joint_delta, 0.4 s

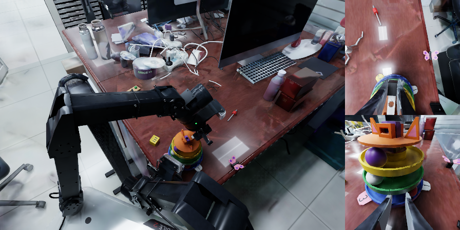R joints 76 128 76 -42 76 95, 246 25 21, 93 -24 -27, -25 -97 -1, 25. L joints -42 107 92 -40 0 3, 359 -27 119, 38 -38 -84, -70 -71 0, 18. Camera -43 -61 654, 61 24 -75, 36 -93 0

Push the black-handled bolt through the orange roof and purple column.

R500504503493464505499 L501510508484498502482
